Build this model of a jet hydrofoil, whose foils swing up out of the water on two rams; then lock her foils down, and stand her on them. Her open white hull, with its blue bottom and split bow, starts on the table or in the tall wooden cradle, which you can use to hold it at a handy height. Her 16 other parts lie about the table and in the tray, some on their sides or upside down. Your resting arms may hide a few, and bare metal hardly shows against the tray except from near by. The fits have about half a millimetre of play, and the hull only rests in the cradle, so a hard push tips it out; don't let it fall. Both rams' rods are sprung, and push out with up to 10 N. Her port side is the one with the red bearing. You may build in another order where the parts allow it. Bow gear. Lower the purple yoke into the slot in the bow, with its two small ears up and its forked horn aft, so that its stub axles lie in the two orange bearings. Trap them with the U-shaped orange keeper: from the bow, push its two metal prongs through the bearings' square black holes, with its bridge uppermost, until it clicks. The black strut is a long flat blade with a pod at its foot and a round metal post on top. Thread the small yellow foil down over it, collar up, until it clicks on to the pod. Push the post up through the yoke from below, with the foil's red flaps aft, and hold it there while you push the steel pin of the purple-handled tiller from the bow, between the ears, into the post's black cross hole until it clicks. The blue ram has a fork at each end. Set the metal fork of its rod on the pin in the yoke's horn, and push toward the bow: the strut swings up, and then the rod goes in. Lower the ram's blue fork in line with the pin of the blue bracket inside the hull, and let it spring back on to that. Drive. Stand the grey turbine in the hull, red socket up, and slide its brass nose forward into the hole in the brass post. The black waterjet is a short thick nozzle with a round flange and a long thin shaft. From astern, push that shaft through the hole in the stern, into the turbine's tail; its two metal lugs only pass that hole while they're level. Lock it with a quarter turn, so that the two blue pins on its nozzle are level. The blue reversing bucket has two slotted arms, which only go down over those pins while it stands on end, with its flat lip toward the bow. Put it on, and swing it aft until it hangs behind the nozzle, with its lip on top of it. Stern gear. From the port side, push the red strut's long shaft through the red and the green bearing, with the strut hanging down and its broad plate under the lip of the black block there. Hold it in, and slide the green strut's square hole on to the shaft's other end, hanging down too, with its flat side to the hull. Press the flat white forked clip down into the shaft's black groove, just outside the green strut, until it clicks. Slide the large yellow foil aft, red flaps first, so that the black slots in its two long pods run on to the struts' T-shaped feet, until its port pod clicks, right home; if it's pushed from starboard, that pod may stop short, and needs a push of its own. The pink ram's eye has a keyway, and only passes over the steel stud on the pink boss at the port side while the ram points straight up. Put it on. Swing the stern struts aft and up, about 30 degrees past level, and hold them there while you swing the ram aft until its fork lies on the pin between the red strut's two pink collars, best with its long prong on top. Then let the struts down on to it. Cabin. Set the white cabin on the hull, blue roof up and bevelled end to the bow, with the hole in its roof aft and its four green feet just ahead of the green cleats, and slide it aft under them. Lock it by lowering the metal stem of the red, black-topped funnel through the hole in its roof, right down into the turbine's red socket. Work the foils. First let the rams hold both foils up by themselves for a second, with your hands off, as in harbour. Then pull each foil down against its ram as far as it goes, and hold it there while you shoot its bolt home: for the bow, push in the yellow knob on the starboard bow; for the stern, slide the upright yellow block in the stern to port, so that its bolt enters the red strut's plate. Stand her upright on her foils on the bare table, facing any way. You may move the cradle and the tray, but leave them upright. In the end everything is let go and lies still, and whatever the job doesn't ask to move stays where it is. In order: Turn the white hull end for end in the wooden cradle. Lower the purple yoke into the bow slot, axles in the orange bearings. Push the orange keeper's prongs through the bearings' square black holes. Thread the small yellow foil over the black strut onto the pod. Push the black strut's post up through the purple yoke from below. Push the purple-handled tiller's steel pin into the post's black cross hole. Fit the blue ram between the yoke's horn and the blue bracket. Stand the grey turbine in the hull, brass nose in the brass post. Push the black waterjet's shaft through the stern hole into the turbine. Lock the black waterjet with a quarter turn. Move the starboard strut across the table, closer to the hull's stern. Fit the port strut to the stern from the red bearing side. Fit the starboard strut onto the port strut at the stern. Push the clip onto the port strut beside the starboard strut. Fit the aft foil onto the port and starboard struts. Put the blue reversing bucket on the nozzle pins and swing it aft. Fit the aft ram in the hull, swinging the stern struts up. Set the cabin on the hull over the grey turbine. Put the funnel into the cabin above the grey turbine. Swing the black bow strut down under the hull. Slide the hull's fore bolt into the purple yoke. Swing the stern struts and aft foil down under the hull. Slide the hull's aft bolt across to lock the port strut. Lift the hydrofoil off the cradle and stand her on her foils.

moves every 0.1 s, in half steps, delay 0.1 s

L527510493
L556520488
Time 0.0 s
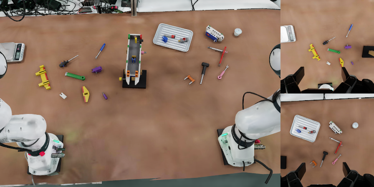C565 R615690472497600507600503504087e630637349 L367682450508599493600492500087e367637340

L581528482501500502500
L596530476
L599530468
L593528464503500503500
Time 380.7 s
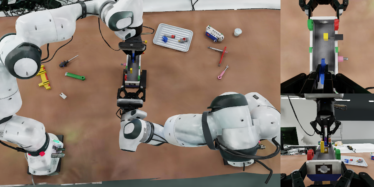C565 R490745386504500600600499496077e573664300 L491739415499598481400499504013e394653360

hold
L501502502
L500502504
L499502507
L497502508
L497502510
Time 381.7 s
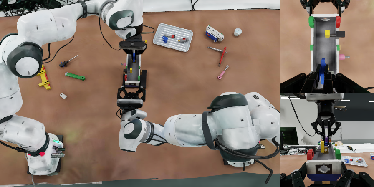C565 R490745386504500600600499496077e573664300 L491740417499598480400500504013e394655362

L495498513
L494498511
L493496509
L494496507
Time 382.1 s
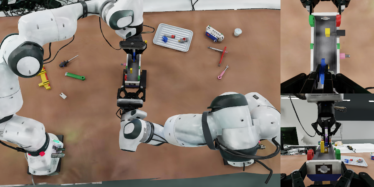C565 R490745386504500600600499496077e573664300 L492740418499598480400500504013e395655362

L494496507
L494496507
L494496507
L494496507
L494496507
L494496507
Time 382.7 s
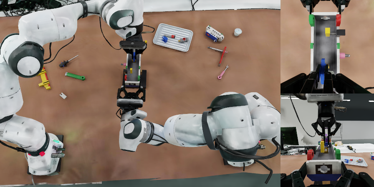C565 R490745386504500600600499496077e573664300 L492740418499598480400500504013e395655363

L493496505
L495496504
L495496504
L497496503
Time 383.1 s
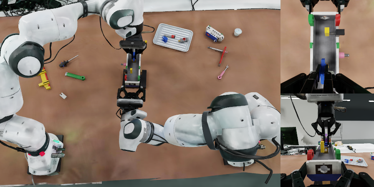C565 R490745386504500600600499496077e573664300 L491740418498598480400499504013e395656363

L497498503
L497498503
L497498503
L497498503
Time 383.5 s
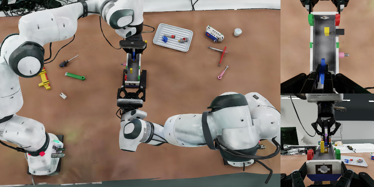C565 R490745386504500600600499496077e573664300 L491740418498598480400499504013e395656363

hold
hold
hold
L498500505
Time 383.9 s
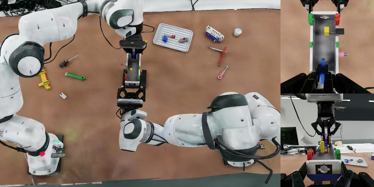C565 R490745386504500600600499496077e573664300 L491740419498598480400499504013e395656363

L497502510
L500506511497500499490
L500508511
L501510513
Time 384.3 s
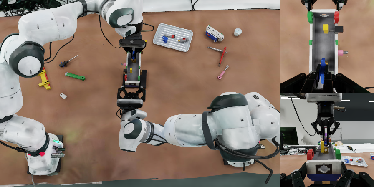C565 R490745386504500600600499496077e573664300 L491740420499598481400499504013e395656363

L501510513494500500490
L501510513494500502490
L501510513494500502490
L501510513
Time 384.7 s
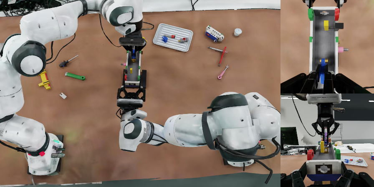C565 R490745386504500600600499496077e573664300 L491740423499598480400499503013e396658365

L501510513
L499512513
L499514513500502500490
L499514513
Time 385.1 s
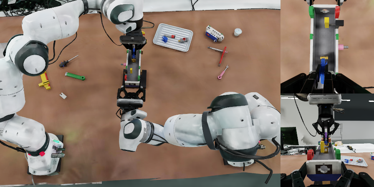C565 R490745386504500600600499496077e573664300 L491740424498598479400499503013e397660366

L499514513504502500490
L500512515508500499490
L502510514511500500490
L502512514514500498490
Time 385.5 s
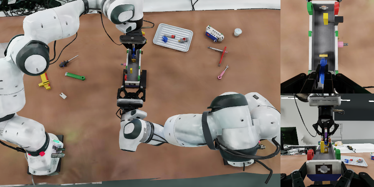C565 R490745386504500600600499496077e573664300 L491741426498598480400499504013e398660366

L501512513516500498490
L501514513514498498490
L501514513512498497490
L500512511510498498490
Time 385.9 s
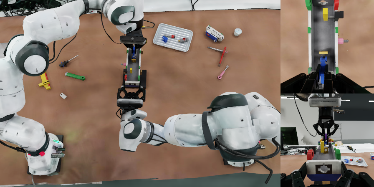C565 R490745386504500600600500496077e573664300 L491741428497599485400498505013e397660366

L500512511507496497490
L499510509507496497490
L501510508507496497490
L500510506506496498490
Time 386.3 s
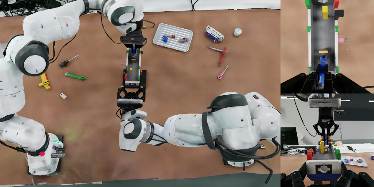C565 R490745386504500600600500496077e573664300 L491741428498599486400498505013e397659366

L500510506506498498490
L500510506506498498490
L500510506506498498490
L500510504508498499490
L501510502510498498490
L500512500510498498490
L498512496512496497490
L498514496512496497490
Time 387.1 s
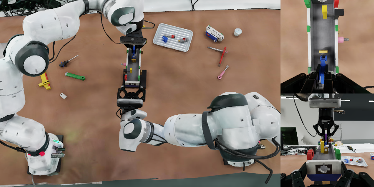C565 R490745386504500600600500496077e573664300 L491741428497599487400498505013e397659365

L499514498514496497490
L499516498514496497490
L499516498514496497490
L499516498516496496490
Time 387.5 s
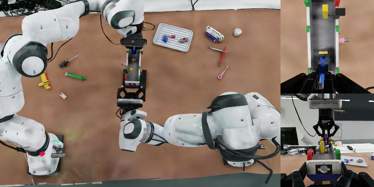C565 R490745386504500600600500496077e573664300 L491742428497600491400497505013e397657363

L497516499516498496490
L497516499516498496490
L497516499514498497490
L497512499511496495490
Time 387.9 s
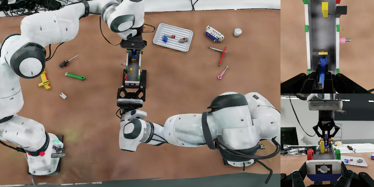C565 R490745386504500600600500496077e573664300 L491743428497600496400497505013e396655362

L498510501509496494490
L500510500507496495490
L498510501505496496490
L497510499505496496490
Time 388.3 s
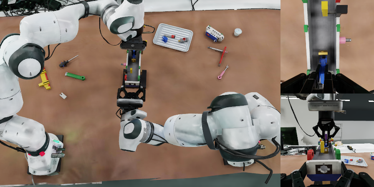C565 R490745386504500600600500496077e573664300 L491744428497600498400497505013e396654361

L499510498505496496490
L497510499505496496490
L499510498505496496490
L500510504505496496490
L499510509503496497490
L499510513
L499508518
L500508522
L500508526500496496490
L499508530
L500506532
L500506532498498496490
L500506532
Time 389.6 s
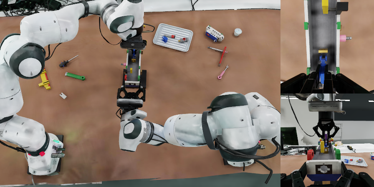C565 R490745386504500600600500496077e573664300 L491744429498600497400498504013e396655362

L499506535
L499506535497498499490
L499506530
L500506526
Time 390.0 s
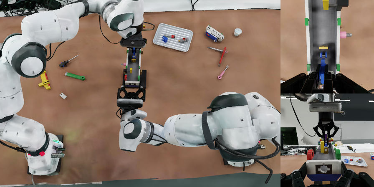C565 R490745386504500600600500496077e573664300 L491743431498600496400498504013e396657363

L498506522
L497506519
L496506517
L498506516
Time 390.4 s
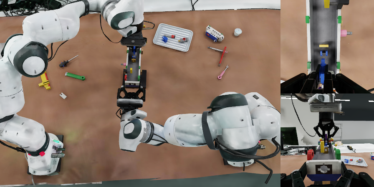C565 R490745386504500600600500496077e573664300 L492743432498600495400498503013e397658364

L498506516
L498506516
L496508512504502498490
L496510510
L497510508507502497490
L495512504508502499490
L496512502510502498490
L497512497510502498490
L495512493509502496490
L497510493509500496490
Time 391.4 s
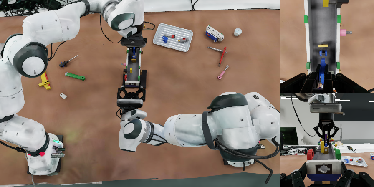C565 R490745386504500600600500496077e573664300 L491744432497600497400497504013e397657364

L497510493507500495490
L497508493507498495490
L497508493507498495490
L497508493507498495490
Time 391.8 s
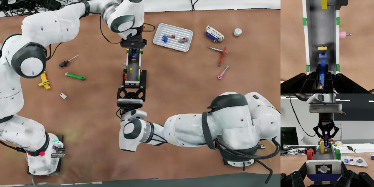C565 R490745386504500600600500496077e573664300 L491744431497600499400497505013e396656362

L498508490507498495490
L497508488505498496490
L497508488505498496490
L498510490507498495490
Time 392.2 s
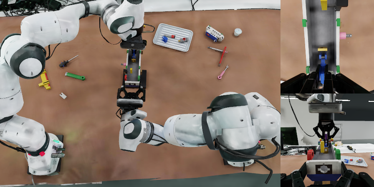C565 R490745386504500600600499496077e573664300 L491744430497600500400497505013e396655362

L498510490507498495490
L497510488507498497490
L497510488507498497490
L497510488507498497490
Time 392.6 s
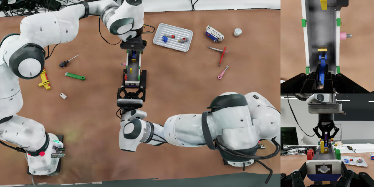C565 R490745386504500600600499496077e573664300 L491745430498600501400498505013e396654361

L497510486507498497490
L497512486507498497490
L497510486507498495490
L497508486505498496490
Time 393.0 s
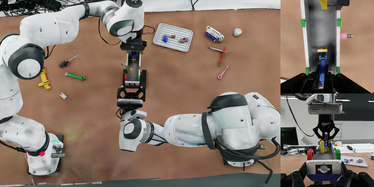C565 R490745386504500600600499496077e573664300 L491745430497600503400497506013e395654360

L497508488505498496490
L497506493505498496490
L498506494503498497490
L498506494503498497490
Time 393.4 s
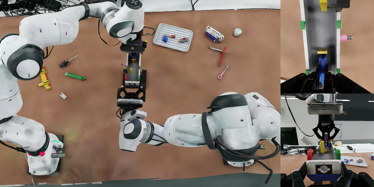C565 R490745386504500600600499496077e573664300 L491745429497600504400497506013e395653359

L498506494503496497490
L498506494503496497490
L497506493
L498504490500496496490
L497502488498496496490
L498500486497496497490
L498500484494496496490
L500498483494496496490
L500498483494494496490
L500498483494494496490
L498498486494494496490
L498498486494496496490
L499498487494496496490
L499498487494496496490
L499498487494496496490
L499498487494496496490
R500500500498500501514 L499498487494496496514
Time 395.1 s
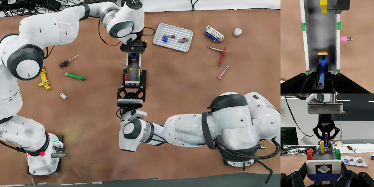C565 R490745386504500600600499496077e573664300 L491745428497600503400497506013e395653359

R500500500498500501511 L499498487496496495509
R500500500498500501511 L500498489497496497509
R500498500500500500508 L500500489
R494494502 L503502486
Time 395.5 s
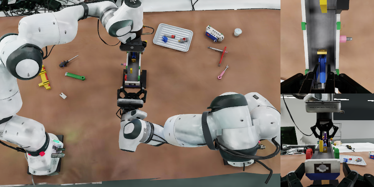C565 R490746386505501600600500495088e573664300 L491745429498600502400498504023e395653360

R494494502 L504502483
R494494502 L504502483
R494494502 L504502483
R494494502 L502502484
R494494502 L503502486
R494494502 L501502487
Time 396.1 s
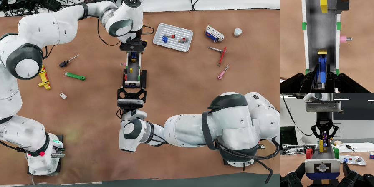C565 R490746386505501600600500495087e574664299 L491745428499600502400499504022e395653360

R494494502 L500504489
R494494502 L500504489
R494494502 L500504489
R499494472499498498500 L500486489
R504494442498498496500 L501470491501500502500
R509494416497500493500 L500454494
R543494431489504483500 L498436496502502504500
R573494457479510474500 L499428498502504506500
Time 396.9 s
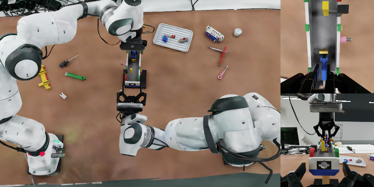C565 R490745379503499600600497497087e575663298 L491741428499600502400499504022e394652359

R576496486477512475500 L499442498502504504500
R594494509472514473500 L501464497
R606494517468514470500 L501486497
R595498515472512475500 L500500496
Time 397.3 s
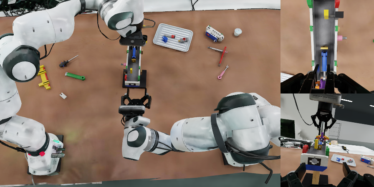C565 R498744376508504600598483493087e579658299 L491732429498600504400498503022e394651357

R599498516470514473500 L502506495
R606498515468514470500 L502506495
R591500512472512475500 L502506495
R597498515472514473500 L502506495
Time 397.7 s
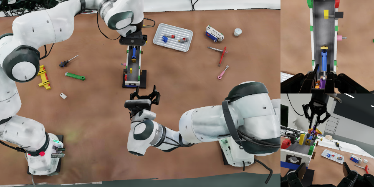C565 R510743379515513598594467490087e586651304 L491732429498600504400498503022e394651357

R602498517469514472500 L502506495
R590498513472512475500 L503504497
R594496513470512473500 L502504499
R600496513469514472500 L501504502
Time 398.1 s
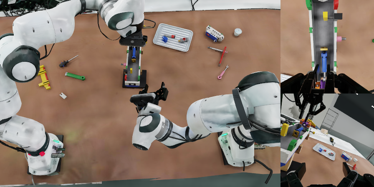C565 R521742382522520596587452490087e592645309 L491732428497600503400497505022e395651357

R588496509473512476500 L502504504
R592498514468512474500 L502504504
R598500518465512471500 L502504504
R580502515470510480500 L502504504
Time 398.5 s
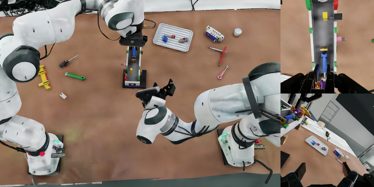C565 R532741385530526592578438492087e598641315 L491732427497600503400497505022e395651357

R581504519466508479500 L502504504
R584508522460506477500 L502502504
R589512528453506474500 L503502503
R591518532448506474500 L503500503
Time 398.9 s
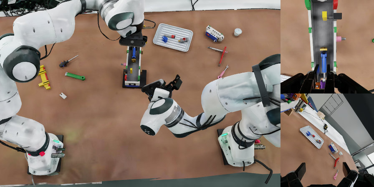C565 R543741389538532587567426498087e604638321 L491733428497600503400497505022e395651357

R585524534443504478500
R579528535442502480500
R573530535441500483500
R569530532442500485500
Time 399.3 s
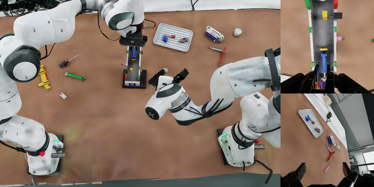C565 R554743397546544577554417515087e612636328 L491733428497600503400497505022e395651357

R566530534442500485500
R564530534442498485500
R559530539443496487500
R556530542442496491500e541496522
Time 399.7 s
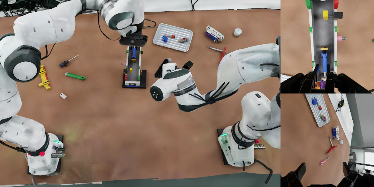C565 R564747405552556564542417537087e619635334 L491733428497600503400497505022e395651357

R550530549444494495500e538498519
R546528555443492497500
R536524561444488501500
R527522567446486505500
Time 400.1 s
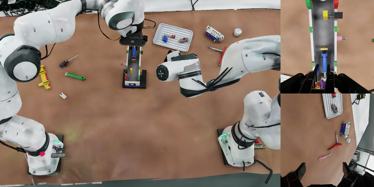C565 R574752414555567549533428561087e622635337 L491733428497600503400497505022e395651357

R518520575448484510500
R514520581449484512500
R510520589451482513500
R510522598454482510500
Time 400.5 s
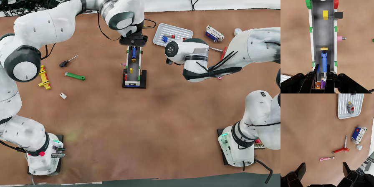C565 R579756423549581532528450582087e623635340 L491733428497600503400497505022e395651357

R501516577472488505500
R497516583478488505500
R492522587476484505500
R493520583479486506500
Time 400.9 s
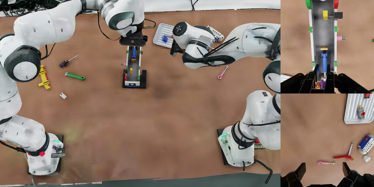C565 R581759433542589519522470593087e617636341 L491733428497600503400497505022e395651357

R497522598481486508500
R493524604482484509500
R487528607481482512500
R481530613486482512500
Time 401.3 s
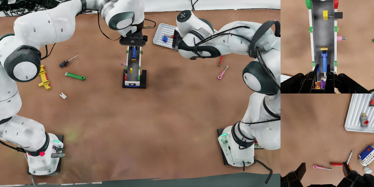C565 R582762444536593510515483597087e605640344 L491733428497600503400497505022e395651357

R478534617489482515500
R474536616492482516500e451558581
R474530590495488513500
R473528589495488515500
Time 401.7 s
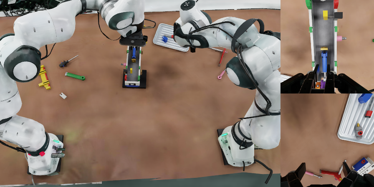C565 R581765458529596507505491599087e597647352 L491733428497600503400497505022e395651357

R469528593494488517500
R466530602492484523500
R473526589494488517500
R477530592493488516500
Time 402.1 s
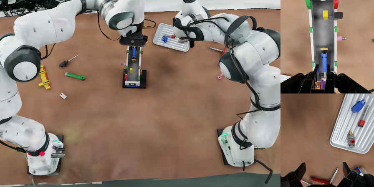C565 R579768469521598505498495600087e595652361 L491733428497600503400497505022e395651357

R474532590492488516500
R468534597489486520500
R472528580490490517500
R475532586490490517500
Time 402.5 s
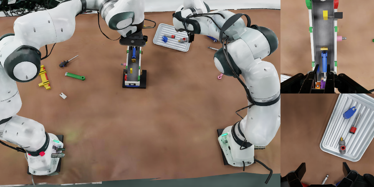C565 R577771481513599504490498600087e594659370 L491733428497600503400497505022e395651357

R473534582490490519500
R470534581490488519500
R474532575492490518500
R478526558493494514500
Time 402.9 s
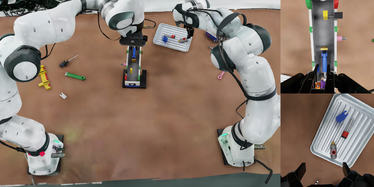C565 R575775491507600501484500599087e595667379 L491733428497600503400497505022e395651357

R480530541494498511500
R478532526495500509500
R479534517497500508500
R481532512497500508500
